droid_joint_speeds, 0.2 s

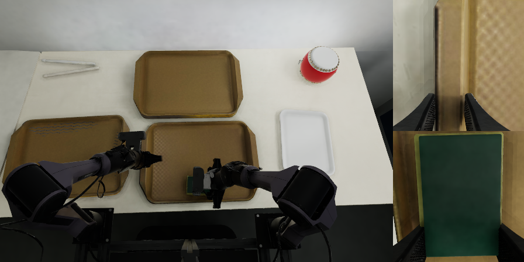R joints 43 101 -32 37 17 -73, 137 -78 22, 0 25 -97, 100 0 0, 56. L joints -39 92 -30 20 18 -59, 220 165 38, 26 -8 -96, 7 -99 10, 27. Camera -12 -13 942, 36 -1 -93, 3 -100 2

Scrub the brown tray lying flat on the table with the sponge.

[-0.53, -0.20, 0.38, 0.49, -0.01, -0.92, 0.84, 0.00, 0.00, 0.00, 0.00, 0.00, 0.00, 1.00]
